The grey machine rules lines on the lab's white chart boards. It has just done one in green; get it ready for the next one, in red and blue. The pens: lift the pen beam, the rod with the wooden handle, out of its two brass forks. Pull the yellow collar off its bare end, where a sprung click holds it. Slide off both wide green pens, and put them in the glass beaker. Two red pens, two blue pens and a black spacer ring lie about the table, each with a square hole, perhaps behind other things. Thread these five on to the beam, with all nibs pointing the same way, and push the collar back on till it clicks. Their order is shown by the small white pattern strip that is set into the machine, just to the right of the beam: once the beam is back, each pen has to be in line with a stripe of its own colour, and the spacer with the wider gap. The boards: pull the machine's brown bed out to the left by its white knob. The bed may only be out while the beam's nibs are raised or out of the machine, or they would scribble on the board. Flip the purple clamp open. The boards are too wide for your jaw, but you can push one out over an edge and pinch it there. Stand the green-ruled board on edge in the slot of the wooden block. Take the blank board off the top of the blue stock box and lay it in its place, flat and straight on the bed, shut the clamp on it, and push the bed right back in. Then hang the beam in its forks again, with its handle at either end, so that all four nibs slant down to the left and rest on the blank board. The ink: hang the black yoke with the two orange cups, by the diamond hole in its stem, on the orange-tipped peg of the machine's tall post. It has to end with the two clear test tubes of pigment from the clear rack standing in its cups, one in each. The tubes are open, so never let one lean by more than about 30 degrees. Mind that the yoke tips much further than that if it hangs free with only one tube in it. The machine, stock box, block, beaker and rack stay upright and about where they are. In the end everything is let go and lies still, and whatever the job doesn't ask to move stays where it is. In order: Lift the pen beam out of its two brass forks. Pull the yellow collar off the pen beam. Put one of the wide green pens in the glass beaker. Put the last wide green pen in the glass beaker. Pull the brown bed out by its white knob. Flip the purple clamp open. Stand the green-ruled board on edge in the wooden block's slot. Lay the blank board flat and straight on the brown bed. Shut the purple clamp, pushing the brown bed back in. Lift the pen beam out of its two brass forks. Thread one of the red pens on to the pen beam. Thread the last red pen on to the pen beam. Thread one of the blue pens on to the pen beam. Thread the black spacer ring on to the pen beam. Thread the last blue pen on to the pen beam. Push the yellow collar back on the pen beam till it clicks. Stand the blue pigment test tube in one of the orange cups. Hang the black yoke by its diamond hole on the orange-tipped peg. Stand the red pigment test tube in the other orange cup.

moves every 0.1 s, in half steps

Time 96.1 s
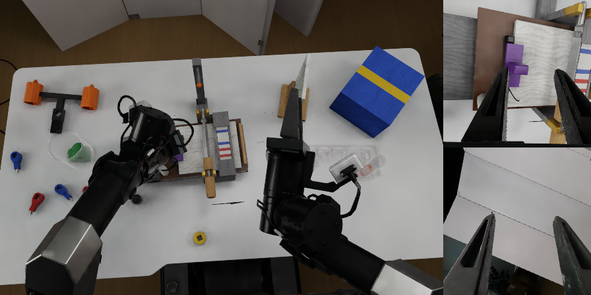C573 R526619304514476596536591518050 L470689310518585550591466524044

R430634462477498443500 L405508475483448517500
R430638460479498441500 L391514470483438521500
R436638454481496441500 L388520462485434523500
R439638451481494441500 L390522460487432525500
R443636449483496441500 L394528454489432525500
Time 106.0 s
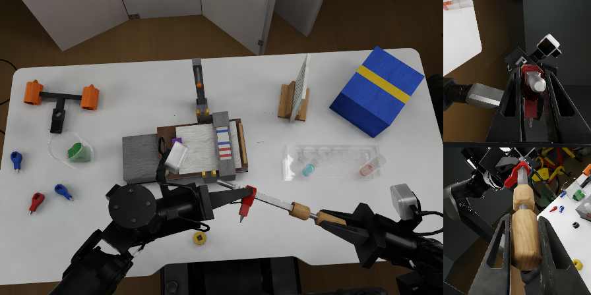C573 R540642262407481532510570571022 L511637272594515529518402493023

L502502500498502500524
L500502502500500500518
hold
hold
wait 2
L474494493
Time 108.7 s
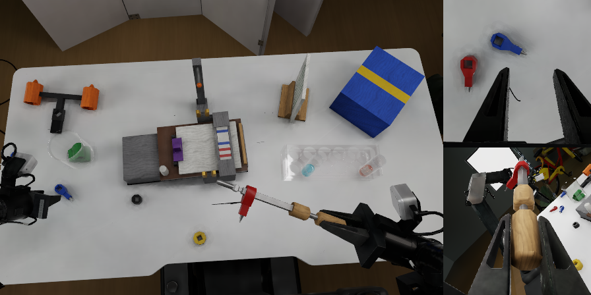C573 R540642262407481532510570571022 L397701282519593532596489475043

L381564520486518529500
L411550513489514521500
L437536509491508514500
L470516504496504506500
L488506501
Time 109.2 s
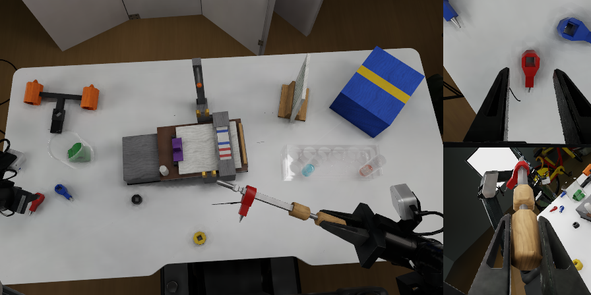C573 R540642262407481532510570571022 L381710285509597524594500467043

hold
hold
L500520496
L500540492
L505554488
L503556490
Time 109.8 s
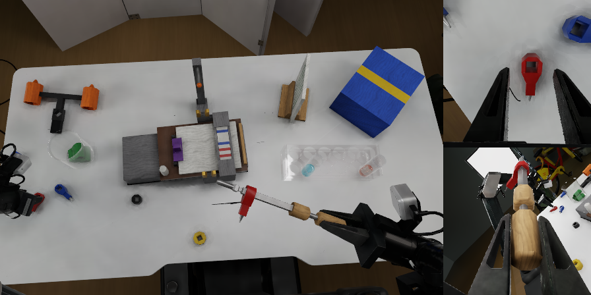C573 R540642262407481532510570571022 L381717284508596525594501467043

L506548496
L506542502
L506524502
L504510500
hold
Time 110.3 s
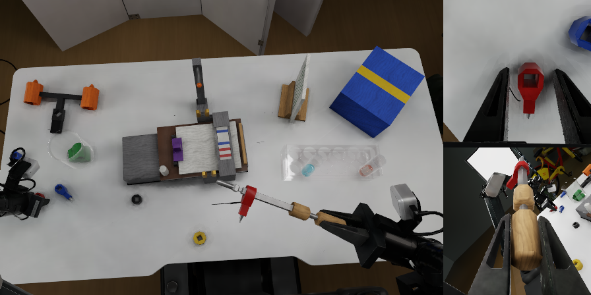C573 R540642262407481532510570571022 L382723284509597524594500467043

hold
hold
R500500502504498498490 L500500500500500500460
R500502504510494497490 L500500500500500500460
R502500504512494495490 L500500500500500500472
R504502508510496495490 L500500500500500500480
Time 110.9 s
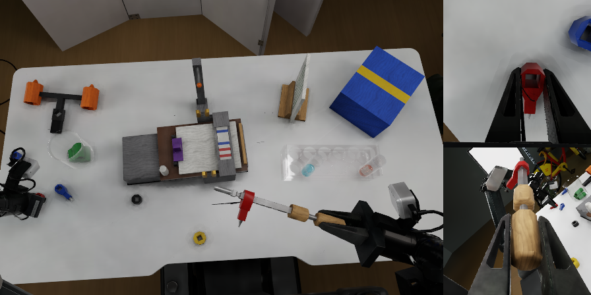C573 R539643262405482527509566575022 L382723284509597524594500467021

R504500506506498498490 L500500500500500500480
R504498504 L500500500500500500480
L504476500
L506452500502500498490
L528430504505498490490
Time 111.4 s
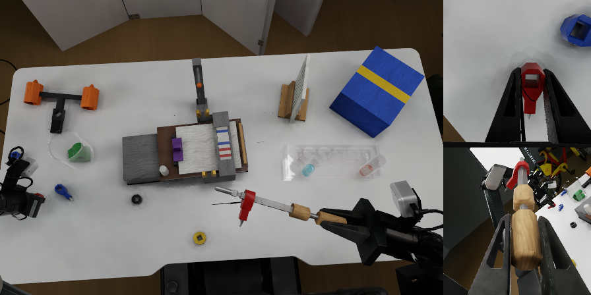C573 R540642262405482526508564577022 L383721283510597523594498467021

L550416505507494484490
L586414503505494474490
L610414502506492464490
L620416499506494460490
L620416495504494460490
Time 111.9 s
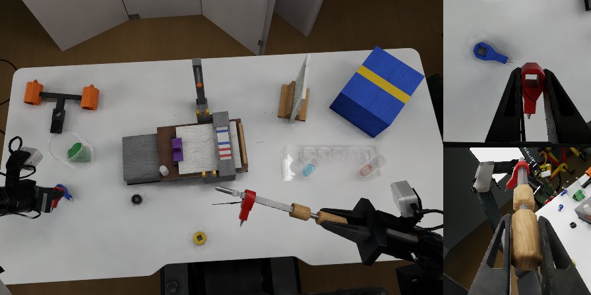C573 R540642262405482526508564577022 L407699284536589528592470475021

L621414493502496460490
L622414495504498458490
L620412497502498458490
L618412494500500458490
L619410492498504458490
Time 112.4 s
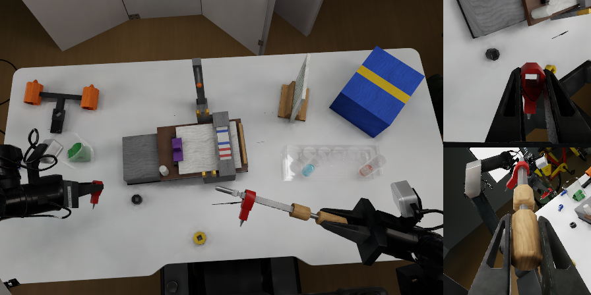C573 R540642262405482526508564577022 L435680283564571530577439480021

L617408490498506458490
L613406488496508458490
L611402484494510460490
L609400482492514462490
L607396482494516462490
